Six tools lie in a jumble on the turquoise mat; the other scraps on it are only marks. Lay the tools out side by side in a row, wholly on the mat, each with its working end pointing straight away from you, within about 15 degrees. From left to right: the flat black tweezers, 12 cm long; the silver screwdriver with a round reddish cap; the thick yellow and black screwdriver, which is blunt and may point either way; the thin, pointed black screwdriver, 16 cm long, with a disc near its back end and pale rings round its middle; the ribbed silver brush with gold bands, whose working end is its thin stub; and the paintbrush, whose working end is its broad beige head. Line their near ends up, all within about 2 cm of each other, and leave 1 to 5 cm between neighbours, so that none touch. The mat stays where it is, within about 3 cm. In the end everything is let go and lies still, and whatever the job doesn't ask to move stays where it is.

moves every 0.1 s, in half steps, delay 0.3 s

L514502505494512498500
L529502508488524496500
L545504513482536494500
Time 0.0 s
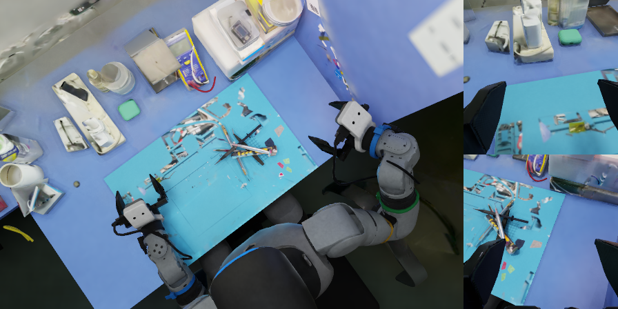C585 R548699287431560540552505585082e586693236 L444724253455533583588502547082e488716179

L553506516480540490500
L554508514479542492460
L553508512477542494460
L553508512476542495462
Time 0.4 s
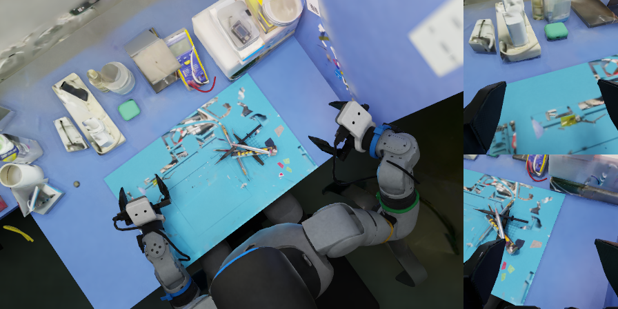C585 R548699287431560540552505585082e586693236 L448725255467539586594505534082e484715179

L553508512476540495481
L553510512475540497492
L553512509474540498500
L551510508474540501500
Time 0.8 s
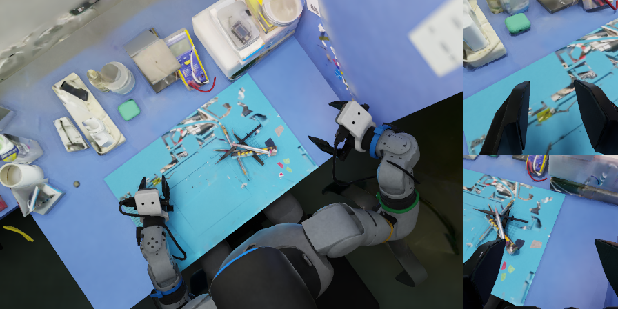C585 R548699287431560540552505585082e586693236 L457725258489550586599505509036e475713181

L550514506473540500500
L547512507474540501500
L545512506475540504500
L545510506475540507500
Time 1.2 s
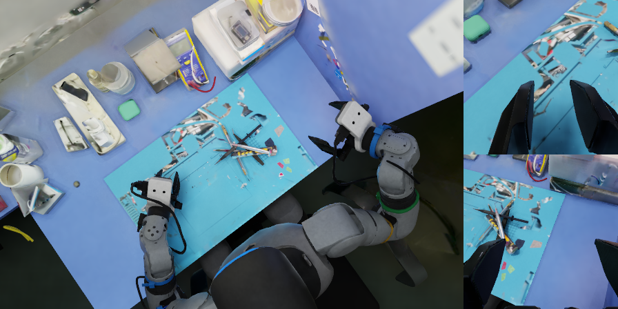C585 R548699287431560540552505585082e586693236 L466725261510561578598506483032e466710188

L544510507475538507500
L543510506477538508500
L541510505476536510500
L541510508477538511500
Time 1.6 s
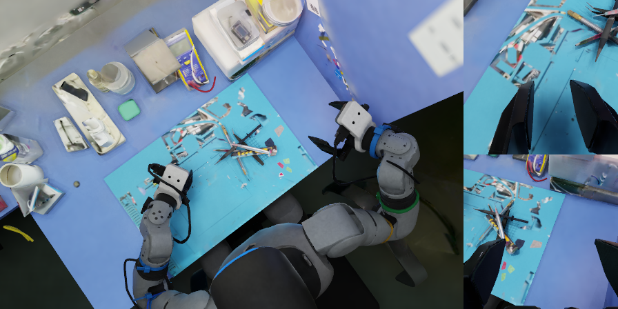C585 R548699287431560540552505585082e586693236 L475726263526571565590506457032e459705197

L540508509478536514500
L539508511481536513500
L539504511482538514500e497446565
L538504513482538514500e503444564
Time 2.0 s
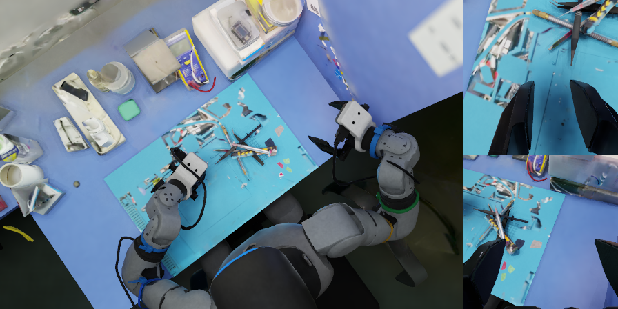C585 R548699287431560540552505585082e586693236 L484727265535581548577505436032e455698208

L541504512482538514500
L538500515485536517500
L535500516487536518500
L531498518489534519500
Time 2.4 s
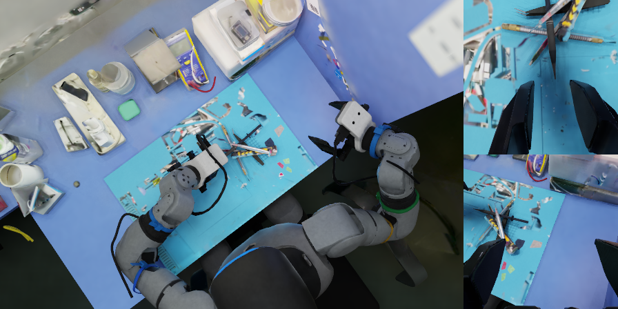C585 R548699287431560540552505585082e586693236 L492728266537588529557504418032e455689219

L532496521491534519500
L532494523494534518500
L530494527496534519500
L532492528498534520500
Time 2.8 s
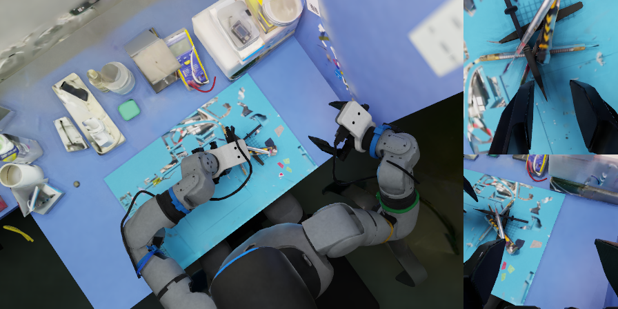C585 R548699287431560540552505585082e586693236 L501728267532594512534500406032e461682230

L529492528498534520500
L515492523499520514500
L516490522502518511500
L514488522502516511500
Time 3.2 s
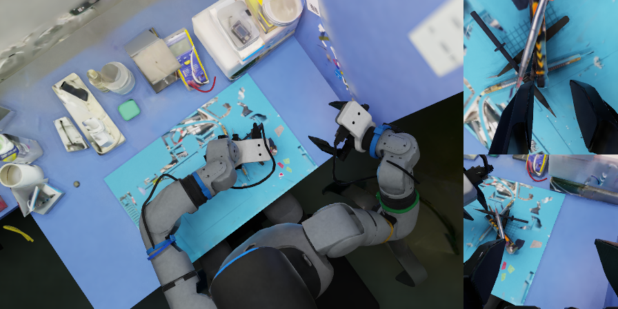C585 R548699287431560540552505585082e586693236 L509729269522597501509499400032e471677237

L517486525505518511500
L509488521504510508500
L505488521503506507500
L509488519503508507500
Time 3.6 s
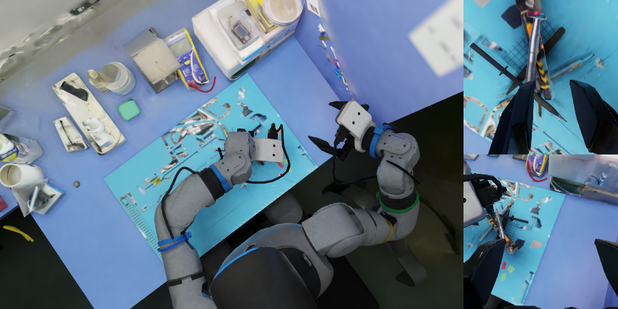C585 R548699287431560540552505585082e586693236 L513729270514599496493497400032e479674240

L510488520504510508500
L510488520505510506500
L508488520504508505500
L503488517
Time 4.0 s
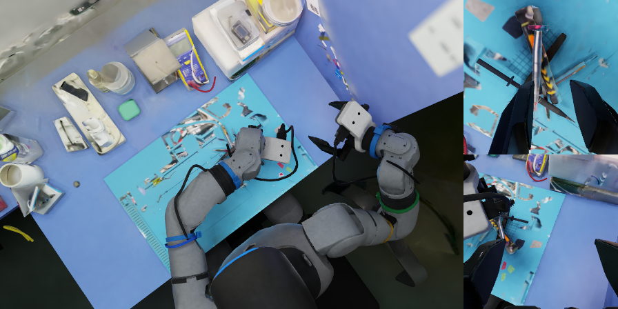C585 R548699287431560540552505585082e586693236 L516729272509599495484496401032e484673241

L497488515
L495488514504496501500
L495488514504496501500
L496488512504494501500
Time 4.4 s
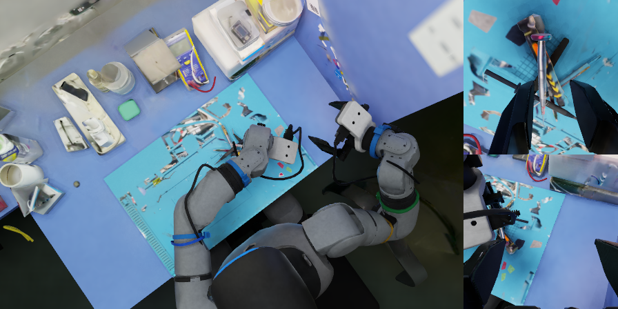C585 R548699287431560540552505585082e586693236 L518729272506600495478496403032e487673241

L496488512503494500500
L499490509
L500494507
L500496503
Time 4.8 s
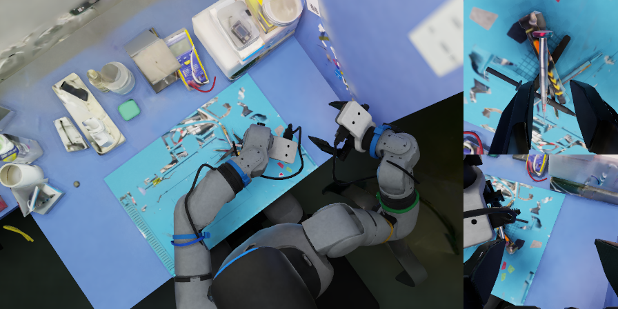C585 R548699287431560540552505585082e586693236 L517729273505600495478497403032e488673241

hold
hold
hold
hold
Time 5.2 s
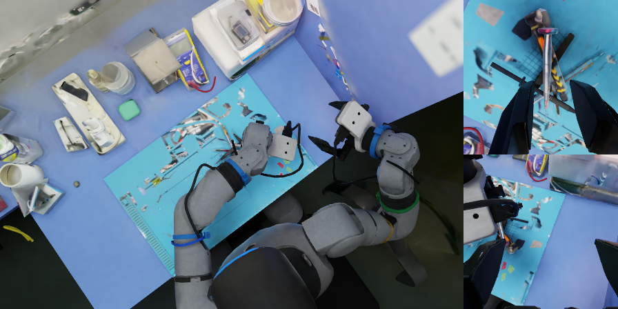C585 R548699287431560540552505585082e586693236 L517728274505600496480497402032e488672241

L496520502499502502500
L489540505496504505500
L488554506496504505500
L492550504
L492532504
L493516503
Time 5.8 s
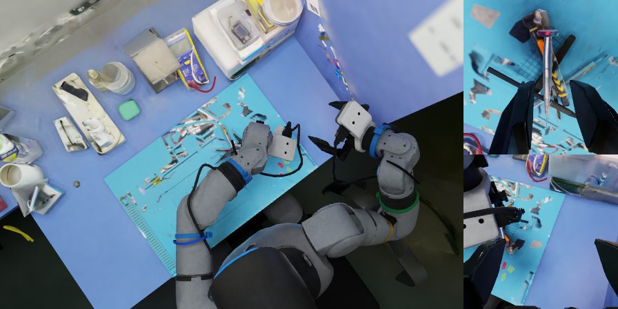C585 R548699287431560540552505585082e586693236 L517731274505600494479496402032e489674241

L497506500
L500506497
L500506497
L500506497500500500469
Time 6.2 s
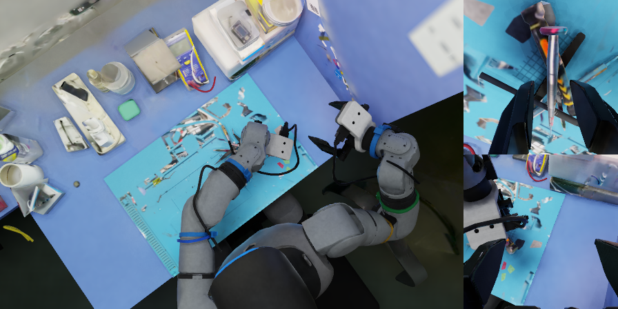C585 R548699287431560540552505585082e586693236 L516736275504600494478495403032e491677241

L498504499500500500469
L500502500500500500482
L498500499500500500487
L500500500500500500488
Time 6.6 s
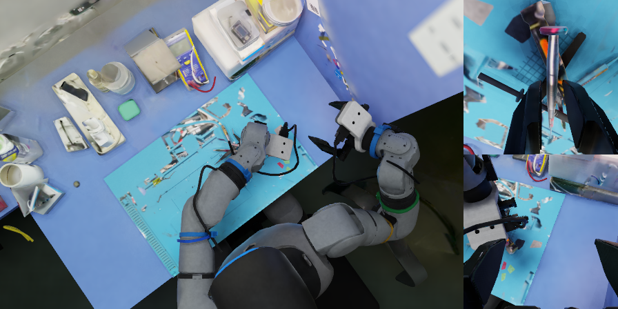C585 R548699287431560540552505585082e586693236 L516736275504600494478495403016e491678241

L501500498500500500487
L500490500
L501480498
L500464500
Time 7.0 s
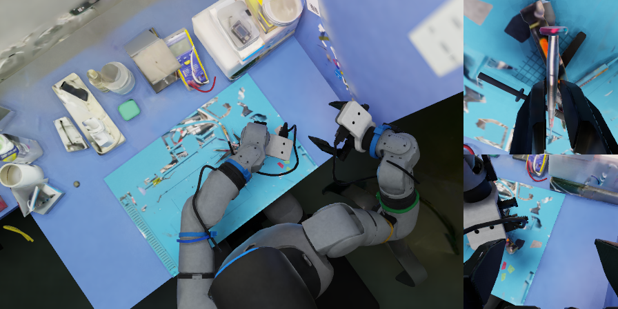C585 R548699287431560540552505585082e586693236 L516736275504600495478496403013e490677241

L502452501
L503466500
L507482497
L504494498
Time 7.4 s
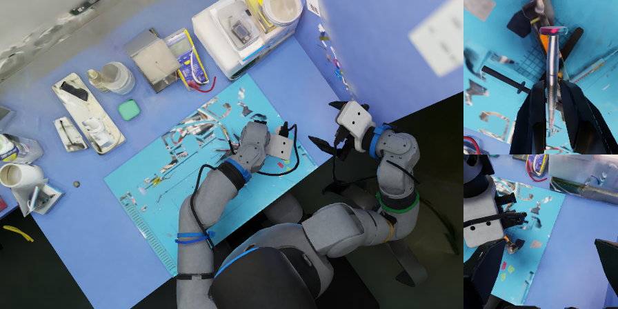C585 R548699287431560540552505585082e586693236 L515733275503600495478496403013e490676241

L502494501
L502494501
L502494501
L502496501
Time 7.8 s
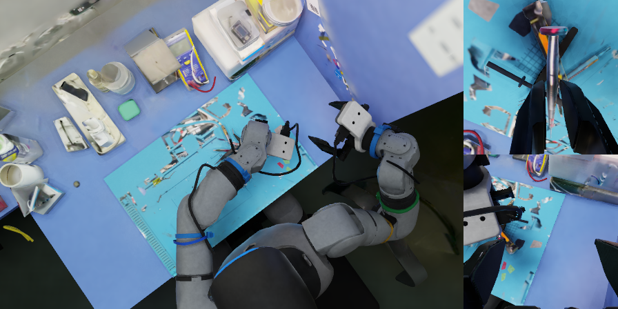C585 R548699287431560540552505585082e586693236 L515730275503600495478496403013e489674241

hold
hold
hold
L478504489501508498490
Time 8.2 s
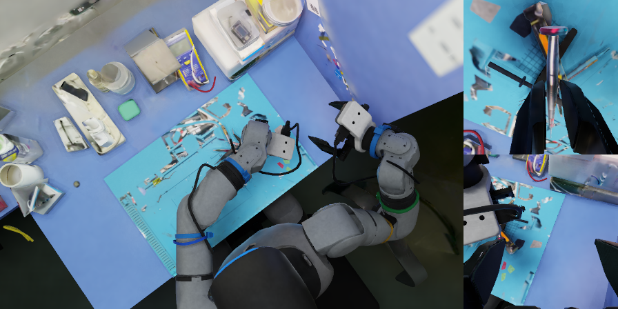C585 R548699287431560540552505585082e586693236 L516730275503600495478496403013e488673241

L458506477500518497490
L447512461499528494490
L450514454499534494490
L445514453499536494490
L443514456501536496490
L442514458499536494490
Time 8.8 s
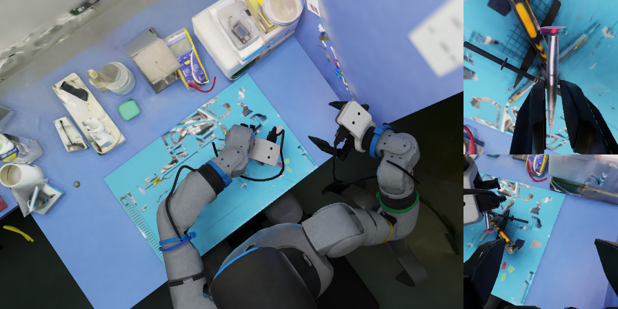C585 R548699287431560540552505585082e586693236 L506730271505600494471496404013e478673240

L442514458499536494490
L439512458499534494490
L440512457499534494490
L443512456497536493490
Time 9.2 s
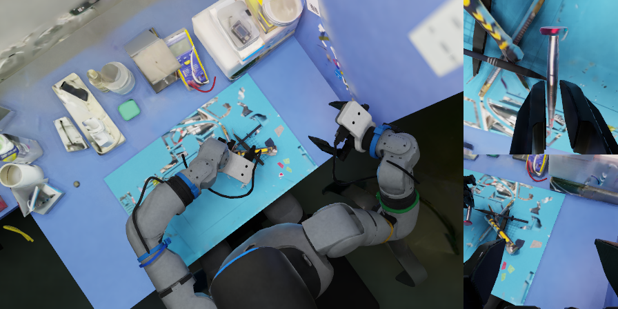C585 R548699287431560540552505585082e586693236 L494732264506600493455496411013e464672234

L443512456497536493490
L442512458497536493490
L437510457497534493490
L442512461496532495490
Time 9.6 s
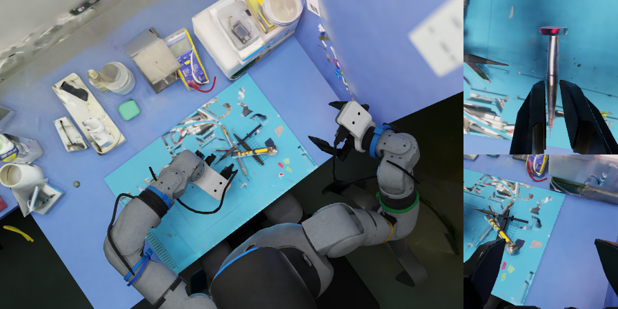C585 R548699287431560540552505585082e586693236 L482734257508599490439497421013e455671226

L451514465496528495490
L461514472496522495490
L471520479498514496490
L482524484497510498490
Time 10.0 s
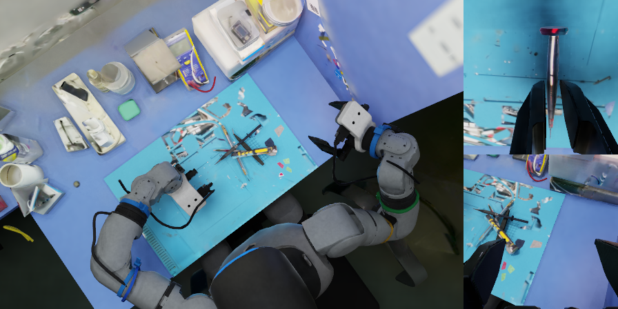C585 R548699287431560540552505585082e586693236 L471736250508599488425498433013e450670219

L488526489498508499490
L489522492
L493518493
L496512495
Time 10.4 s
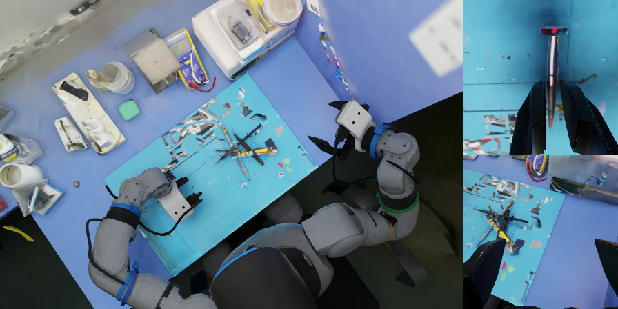C585 R548699287431560540552505585082e586693236 L466739247509599486420498440013e448672217

L501514496
L502518497
L502520497
L501514498
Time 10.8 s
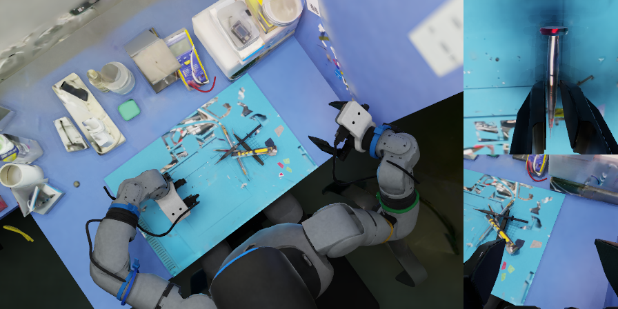C585 R548699287431560540552505585082e586693236 L464741246508599486419498441013e449673217

L502508497
L502504497
L502504497
L502504497
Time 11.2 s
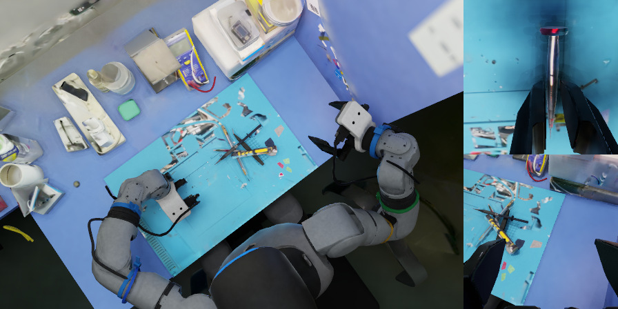C585 R548699287431560540552505585082e586693236 L464743246508599486419498441013e449674218

L502504497
L502504497
L502502497
L502502497
L502502497
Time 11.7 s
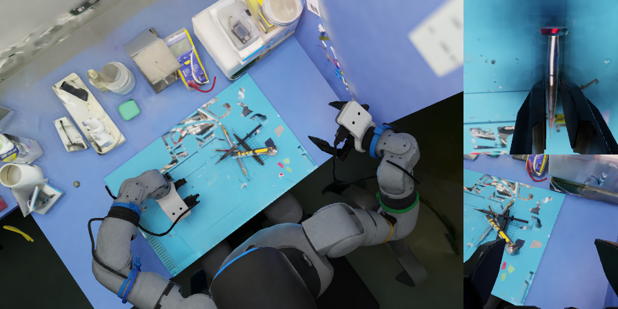C585 R548699287431560540552505585082e586693236 L464744246508599486419498441013e449675218

L501502498498502499514
L501500498498502499514
L501484498500500500511
L498464506
L511452513503490500500
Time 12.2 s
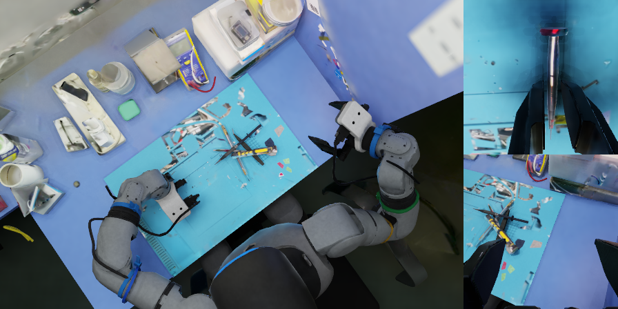C585 R548699287431560540552505585082e586693236 L465744246509598485419498442019e449674218

L525448520502484497500
L545460530502470494500
L557472537502462494500
L564482541504456495507
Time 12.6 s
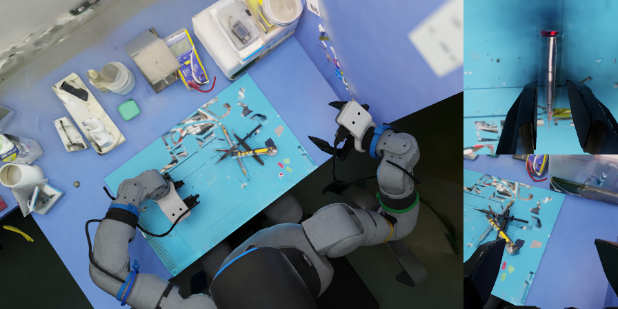C585 R548699287431560540552505585082e586693236 L465739246509598485420498440025e449672217

L566484545504454498507
L564484544506454499500
L562484545506452499500
L562484545507454500500
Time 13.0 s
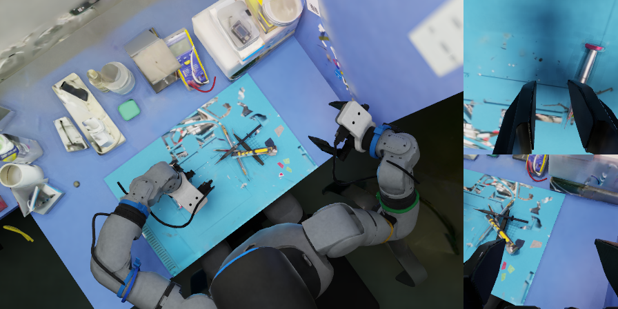C585 R548699287431560540552505585082e586693236 L475736251515598488435500424029e450671220

L563486546509454501500
L562486545509454504500
L560484543509452504500
L560484543509452504500
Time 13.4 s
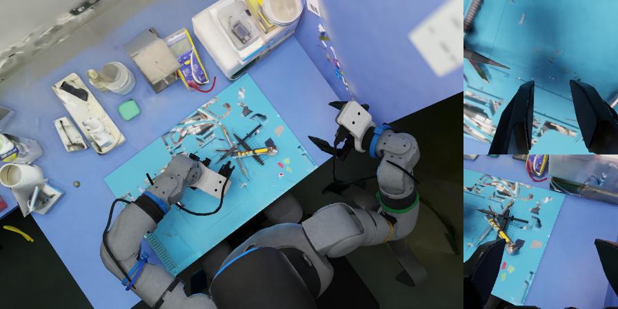C585 R548699287431560540552505585082e586693236 L487735258517598494457502410031e454673226

L557484541508454506500
L533486533506468505500
L528486530506470505500
L526488529506472505500
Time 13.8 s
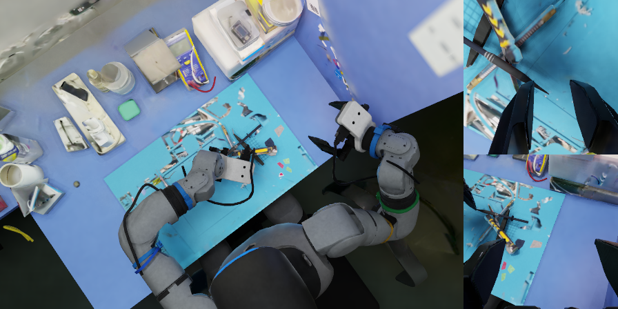C585 R548699287431560540552505585082e586693236 L499734263516599501481504402031e462674232

L534488527506474505500
L521488525506478505500
L515488523505482504500
L515490521505486504500
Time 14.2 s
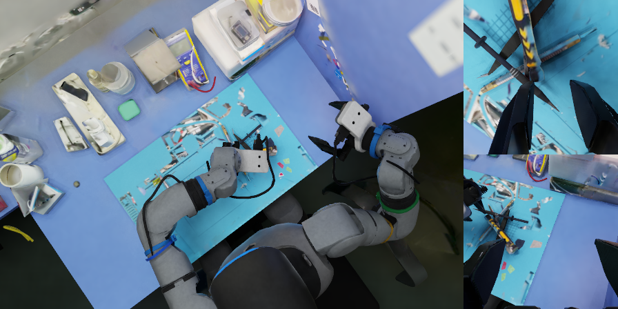C585 R548699287431560540552505585082e586693236 L505733267512599505498505400031e470676237

L516490519504486501500
L515490516504488501500
L514490515504488501500
L514492515505488504500
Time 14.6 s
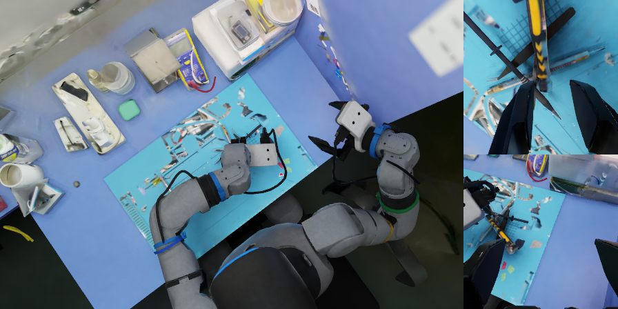C585 R548699287431560540552505585082e586693236 L508733269509599507508506400031e475676239

L509492514503490502500
L503492512504494501500
L501492508
L500492507
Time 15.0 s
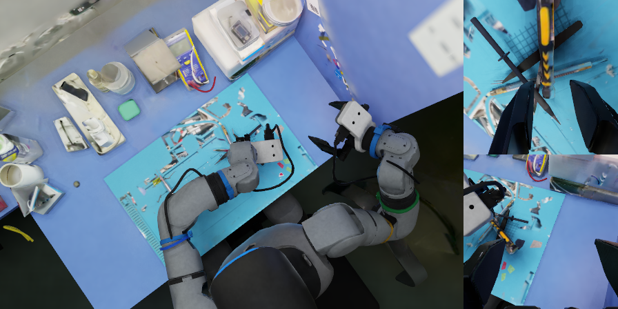C585 R548699287431560540552505585082e586693236 L511732271507599508514507401031e479677240

L501492506
L501494506
L501494506
L499496504
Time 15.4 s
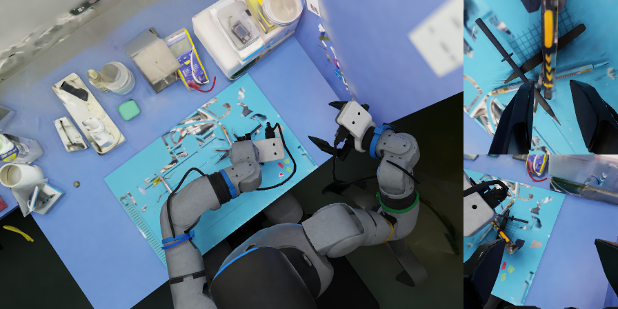C585 R548699287431560540552505585082e586693236 L511732271507599509516507402031e480677240

L499498504
hold
hold
hold
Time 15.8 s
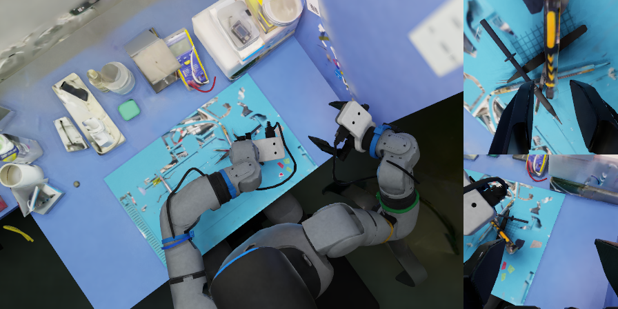C585 R548699287431560540552505585082e586693236 L511731272507599510516508402031e480677240

hold
L503522500
L503544500502498501500
L501552498
L497546500
L497528500
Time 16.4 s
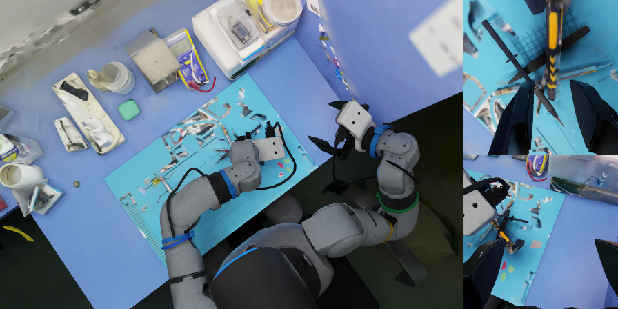C585 R548699287431560540552505585082e586693236 L511733272507599510517509402031e480678240

L498514499
L500506497
L501504496
L501504496500502500468
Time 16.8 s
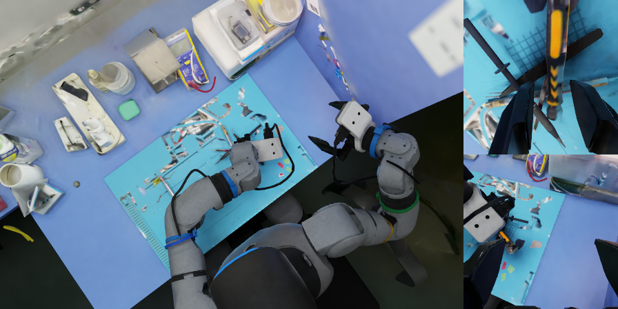C585 R548699287431560540552505585082e586693236 L511739273506599511518510402031e481682239

L501504496500502500468
L502504497500502500482
L500502497499500502484
L500502497499500502484
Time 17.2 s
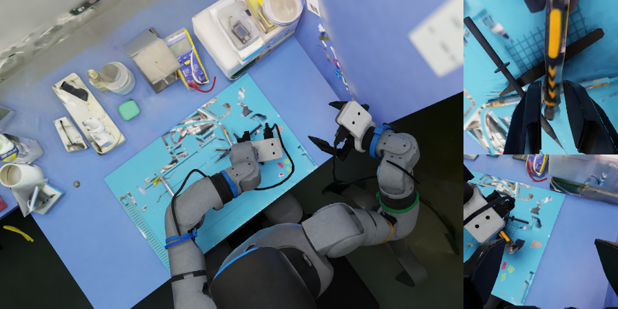C585 R548699287431560540552505585082e586693236 L511740273506599512517510402018e481682239

L498502499500500500484
L498486499
L501472498
L501450498
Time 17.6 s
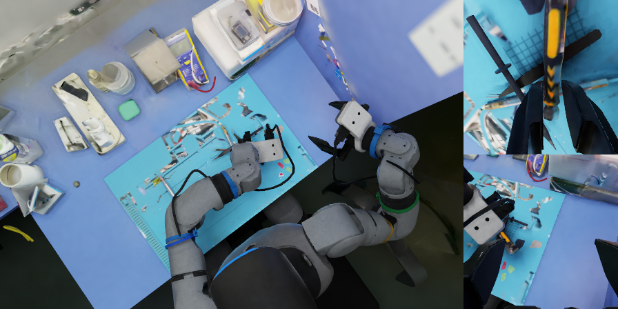C585 R548699287431560540552505585082e586693236 L511740272506599512517510402016e481682239

L504436501
L506452499
L505478496
L504494498
